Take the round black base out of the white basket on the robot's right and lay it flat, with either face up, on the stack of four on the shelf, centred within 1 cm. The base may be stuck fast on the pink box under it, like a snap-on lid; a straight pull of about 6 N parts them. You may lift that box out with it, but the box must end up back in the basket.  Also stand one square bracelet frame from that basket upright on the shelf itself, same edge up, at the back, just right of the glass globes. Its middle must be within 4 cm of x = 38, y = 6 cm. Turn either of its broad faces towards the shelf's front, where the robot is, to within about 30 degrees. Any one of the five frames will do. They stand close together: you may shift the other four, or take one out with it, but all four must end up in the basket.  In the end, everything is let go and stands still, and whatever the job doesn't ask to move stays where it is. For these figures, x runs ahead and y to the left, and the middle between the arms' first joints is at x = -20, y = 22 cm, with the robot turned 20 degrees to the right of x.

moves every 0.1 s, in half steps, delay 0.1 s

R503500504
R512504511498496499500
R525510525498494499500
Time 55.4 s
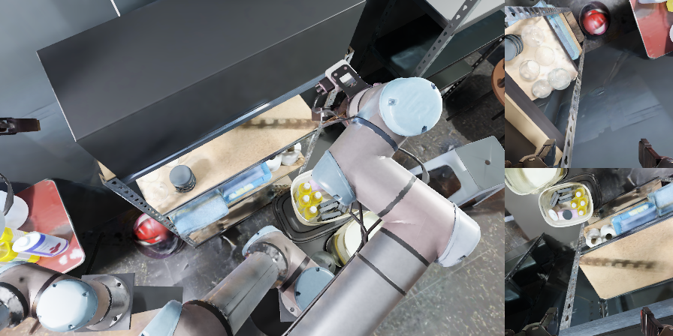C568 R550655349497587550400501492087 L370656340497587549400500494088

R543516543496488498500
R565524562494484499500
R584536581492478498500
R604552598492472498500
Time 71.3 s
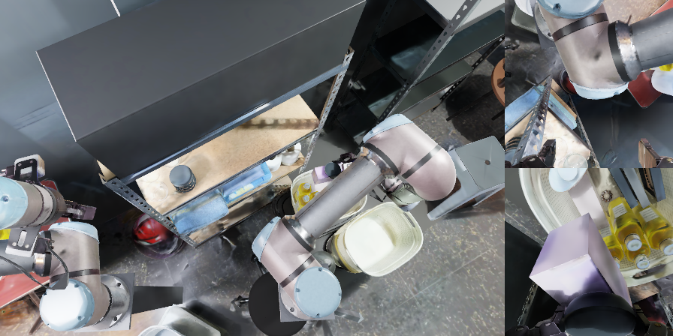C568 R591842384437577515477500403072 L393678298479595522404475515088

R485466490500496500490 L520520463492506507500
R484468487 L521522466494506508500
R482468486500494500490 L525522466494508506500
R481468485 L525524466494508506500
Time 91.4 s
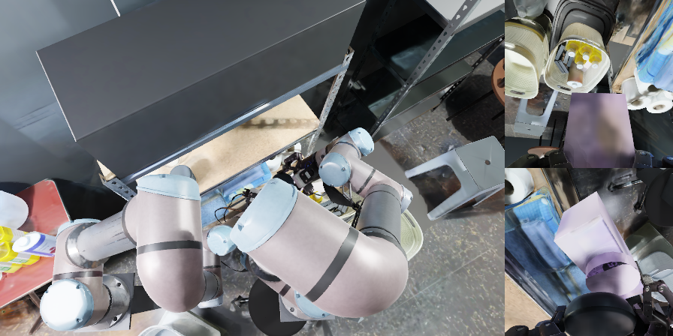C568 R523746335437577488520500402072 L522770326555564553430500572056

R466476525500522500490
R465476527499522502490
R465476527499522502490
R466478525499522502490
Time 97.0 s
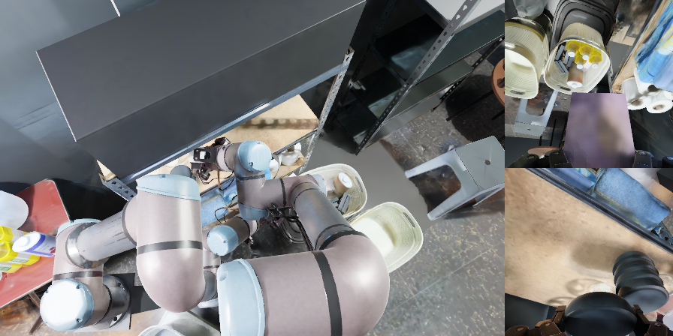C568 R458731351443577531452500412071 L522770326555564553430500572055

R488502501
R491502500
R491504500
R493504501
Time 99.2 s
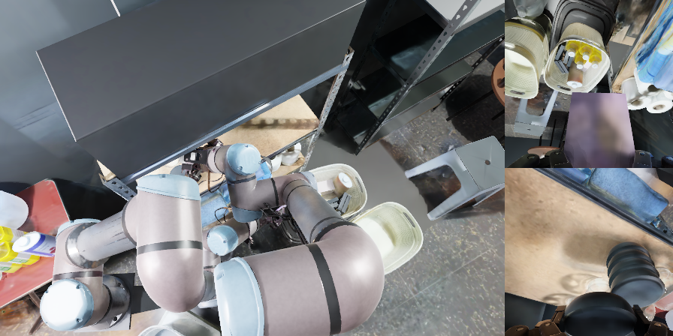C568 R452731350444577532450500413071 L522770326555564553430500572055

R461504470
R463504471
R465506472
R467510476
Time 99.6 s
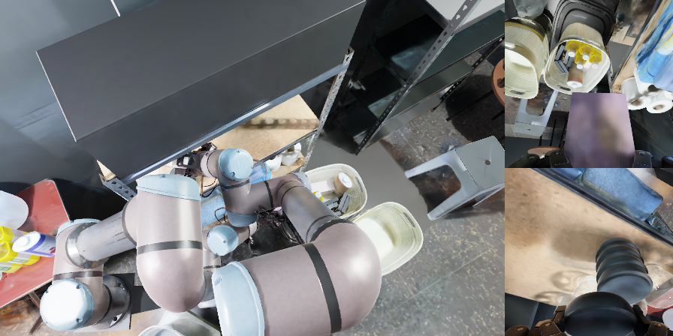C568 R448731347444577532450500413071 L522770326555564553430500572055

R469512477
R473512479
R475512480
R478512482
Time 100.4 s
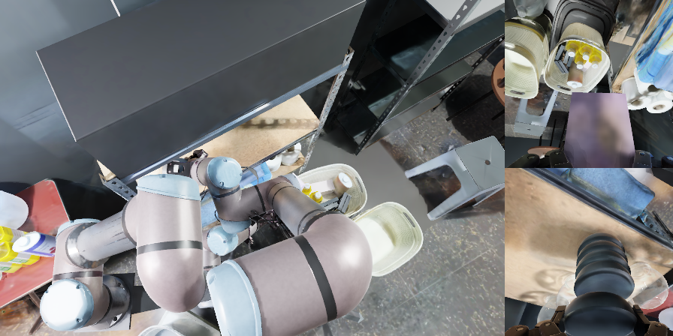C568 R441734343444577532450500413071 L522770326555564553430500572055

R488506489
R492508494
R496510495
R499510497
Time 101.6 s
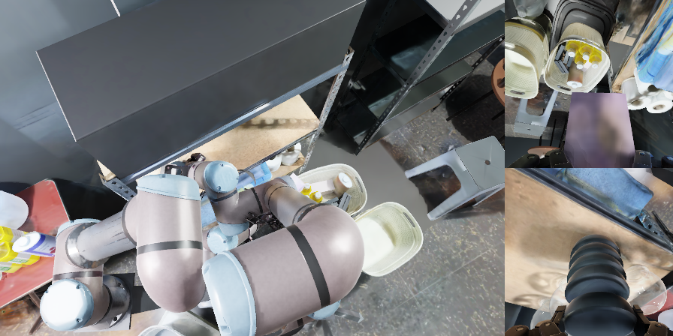C568 R439737341444577532450500413071 L522770326555564553430500572055

R501510498
R501510498
R501510498
R501510498
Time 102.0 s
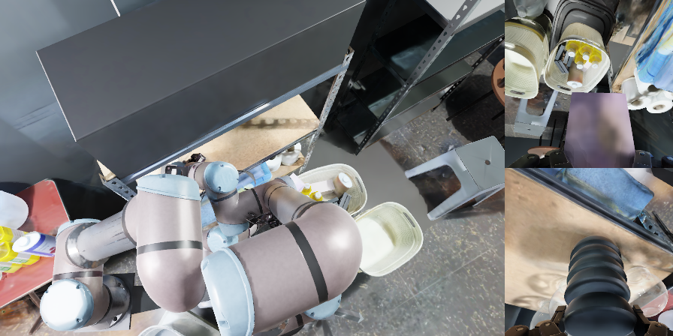C568 R439738341444577532450500413071 L522770326555564553430500572055

R501510498
R501508498
R501506498
R501504498
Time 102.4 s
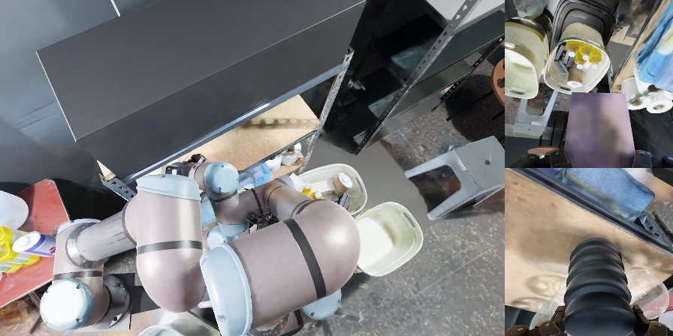C568 R439739341444577532450500413071 L522770326555564553430500572055

hold
hold
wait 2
R500500500500500500516
R500500500500500500516
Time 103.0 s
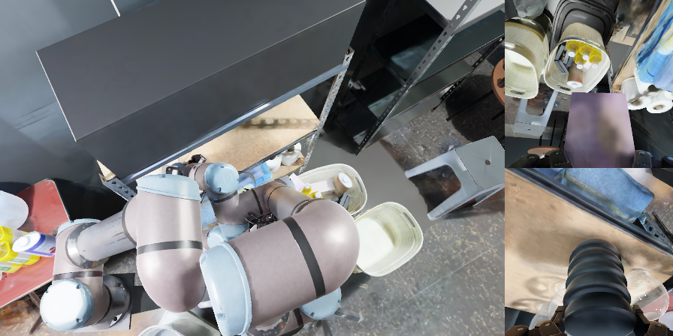C568 R439739341444577532450499413071 L522770326555564553430500572055

R500500500502500501516
R500500500502500501516
R500500500500500500516
hold
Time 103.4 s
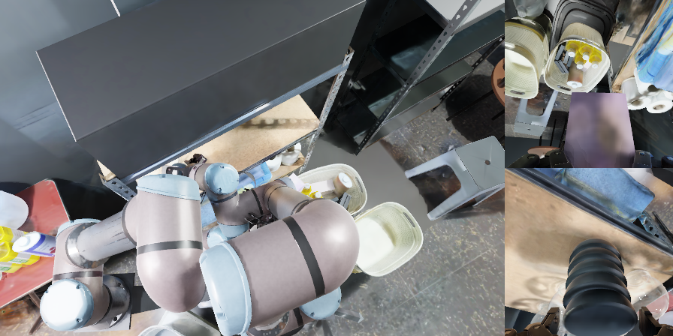C568 R439739341444576532450500413087 L522770326555564553430500572055

hold
hold
hold
R499496502
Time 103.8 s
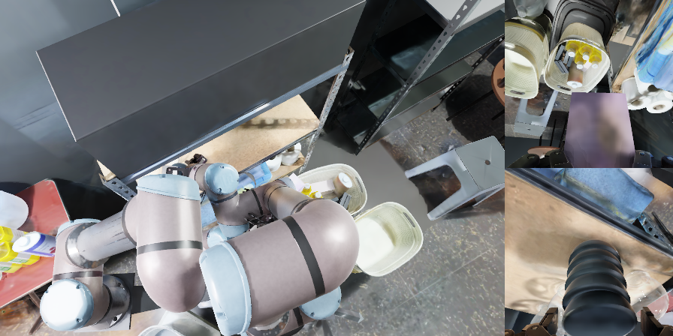C568 R439739341444577532450499413087 L522770326555564553430500572055

R499496502
hold
hold
R506490497
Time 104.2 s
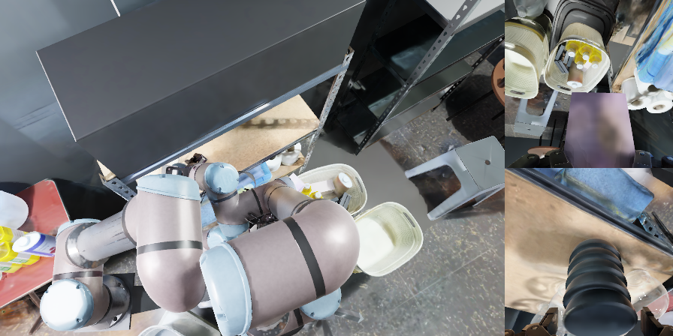C568 R439739341444577532450499413087 L522770326555564553430500572055

R514482491
R520474488
R524474485
R526470485
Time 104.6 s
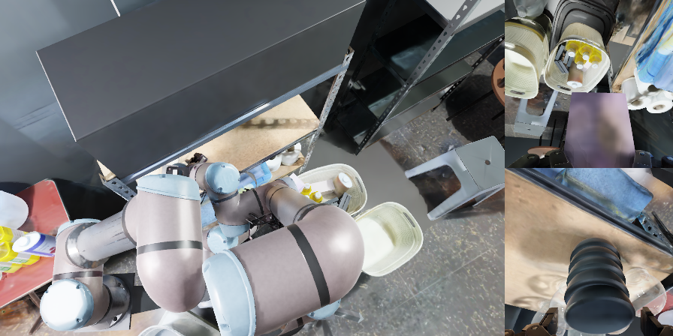C568 R440737341444577532450500413087 L522770326555564553430500572055

R526468485
R524474485
R530480491501498498500
R534486495500496496500
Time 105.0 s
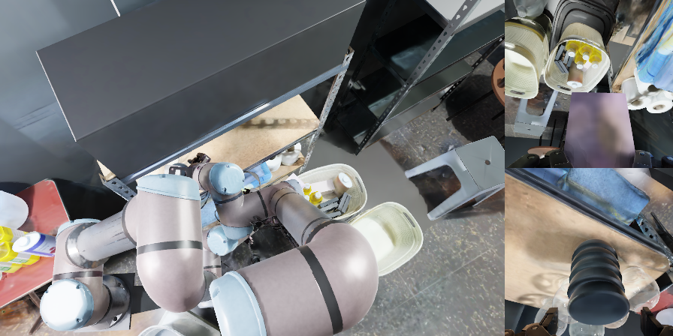C568 R443733339444577532450500413087 L522770326555564553430500572055

R541492499500494496500
R546494502498492495500
R548496503498492495500
R550496504497490494500
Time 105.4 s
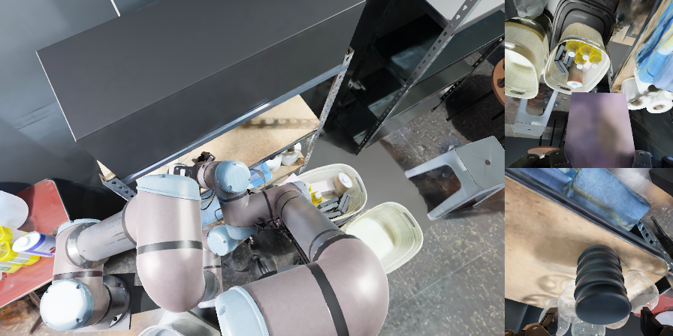C568 R448731339445578530452501412087 L522770326555564553430500572055

R550498504497490494500
R539498503498492495500
R541500504498492495500
R540502505498492495500
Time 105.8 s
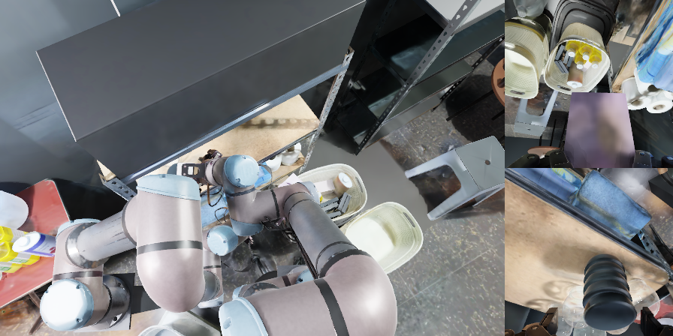C568 R454731340446579528456501410087 L522770326555564553430500572055

R544504507498490495500
R545504508497490494500
R547504509498488492500
R549502510498488492500
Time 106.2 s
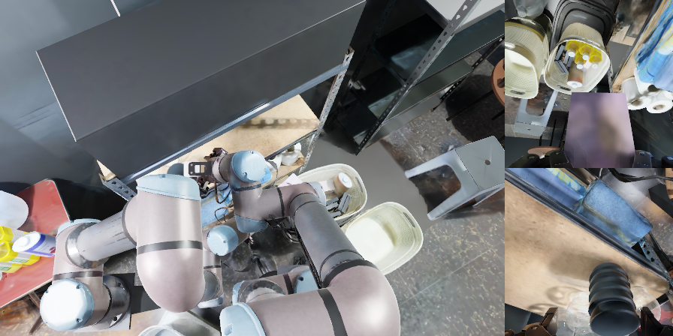C568 R459731340447581525459501409087 L522770326555564553430500572055

R549502510498488492500
R547502509498490495500
R547504509498490495500
R547504509498490495500
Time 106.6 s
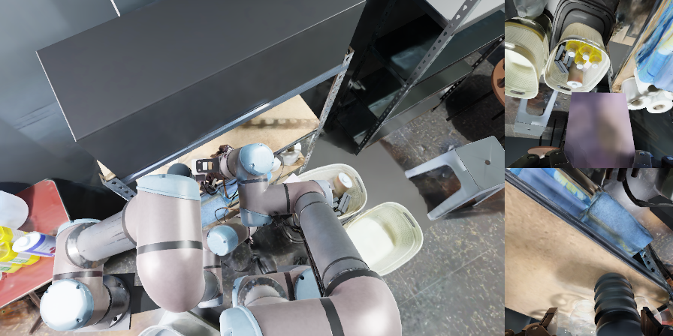C568 R464731341448583522463502407087 L522770326555564553430500572055

R549504510499488493500
R549504510498488492500
R551504511498488492500
R551504511498488492500
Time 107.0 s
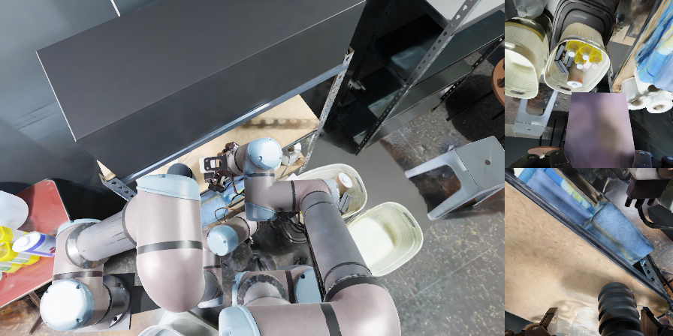C568 R470732343450584518468502405087 L522770326555564553430500572055

R551504511498488492500
R549502510498490495500
R547502509498490495500
R547504509498490495500
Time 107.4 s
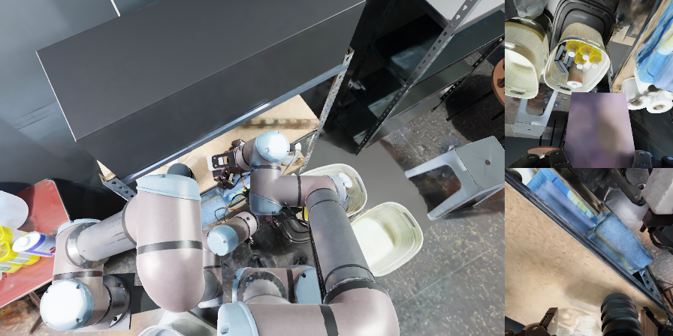C568 R475732344451586516472502404087 L522770326555564553430500572055

R549504510498488492500
R549504510498488492500
R551504511498488492500
R551504511498488492500
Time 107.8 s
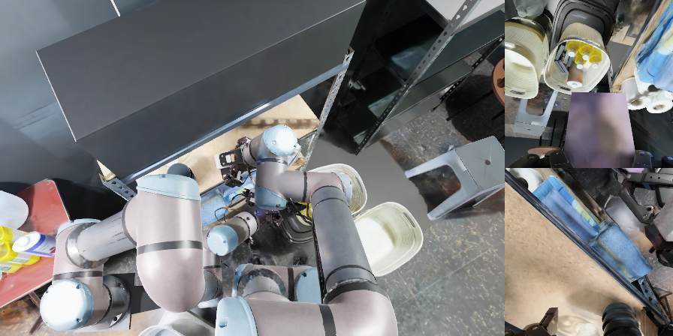C568 R481732345453587513477502403087 L522770326555564553430500572055

R551504511498488492500
R547504509498490495500
R547506509499488493500
R548508507499486493500
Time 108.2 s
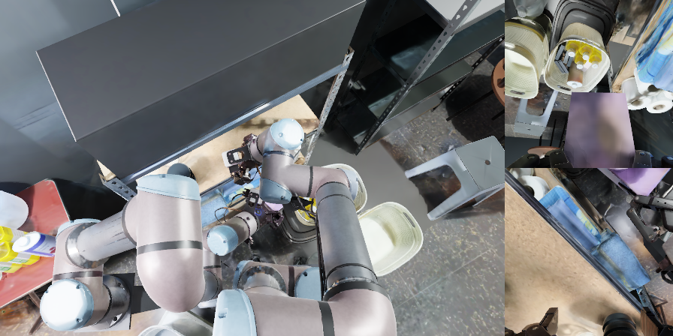C568 R487732346455589510482502402087 L522770326555564553430500572055

R549508506499486493500
R551510507498484492500
R551510507498484492500
R551510507498484492500
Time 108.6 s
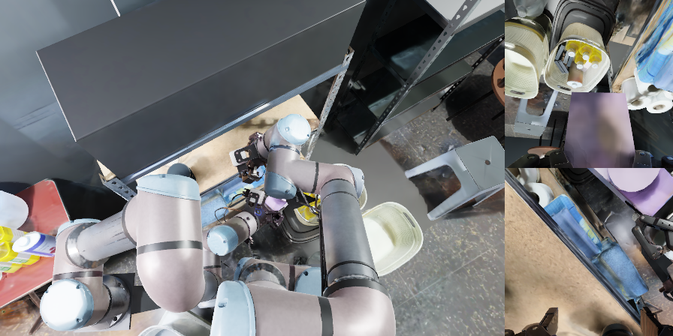C568 R493733347457590507488502401087 L522770326555564553430500572055

R552510505498484492500
R541508504498486495500
R542510502498486495500
R542512502499484493500
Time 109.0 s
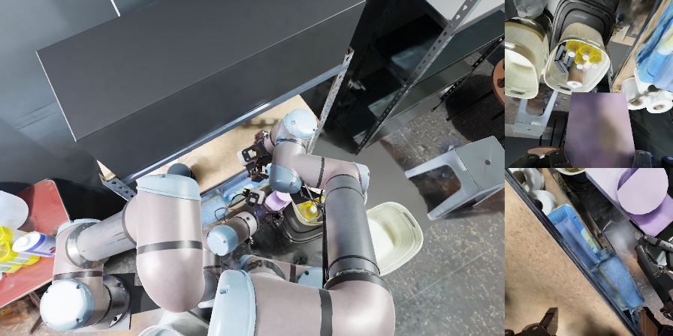C568 R499734348460592503495502400087 L522770326555564553430500572055

R545514501499482493500
R547514500500480491500
R548514499500478491500
R546514499501480494500
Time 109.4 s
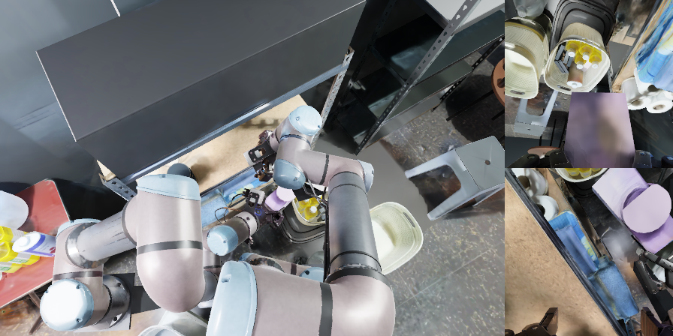C568 R504735348463593501503502400087 L522770326555564553430500572055

R547516498501478494500
R545516497501478494500
R546518495501476494500
R548520494500476491500
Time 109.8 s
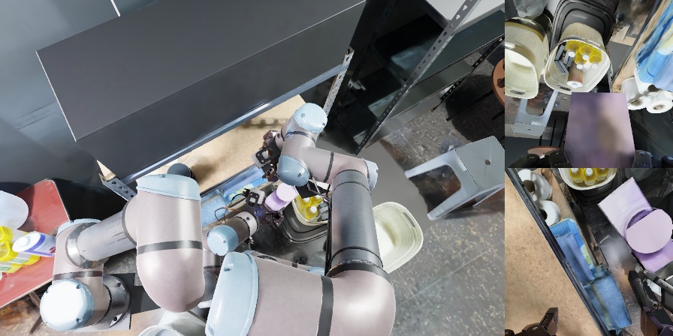C568 R509736348465594498510502401087 L522770326555564553430500572055

R546520495500476491500
R547520493502474492500
R545522492502472492500
R546522490502472492500
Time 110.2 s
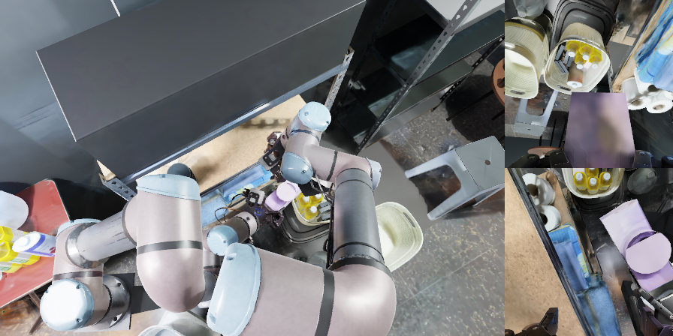C568 R514738347469595496521502402087 L522770326555564553430500572055

R544524489502470492500
R537520490501476494500
R538522488501476494500
R538522488501474494500
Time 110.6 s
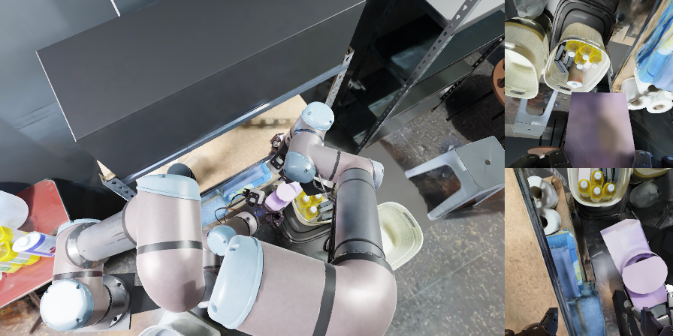C568 R520741346473596493533502406087 L522770326555564553430500572055

R541524488501472494500
R542526486502472492500
R533522488501476494500
R533522488501478494500
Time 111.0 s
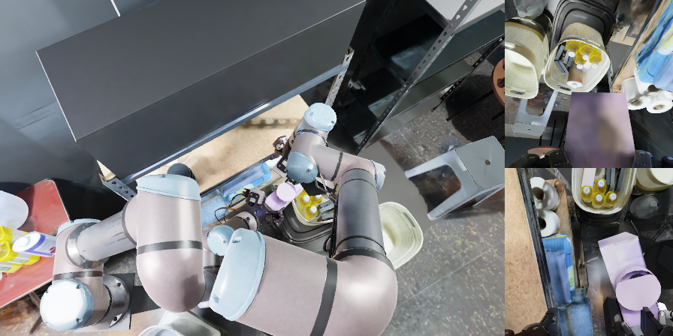C568 R524743345476597491544502410087 L522770326555564553430500572055

R531520489501478494500
R531520489501478494500
R528520490500478496500
R528518490502480496500
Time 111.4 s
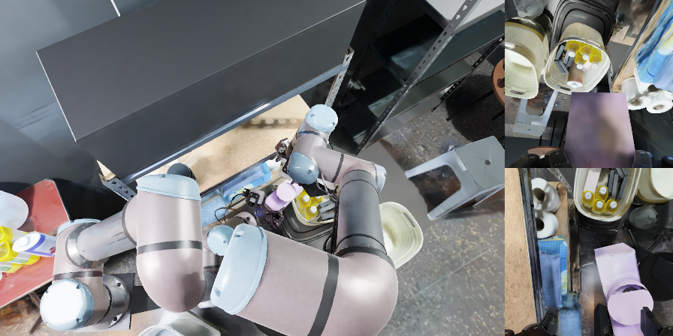C568 R528745344480597490552502414087 L522770326555564553430500572055

R525518491502482496500
R523516492502486496500
R520514492500486496500
R518514491499488497500
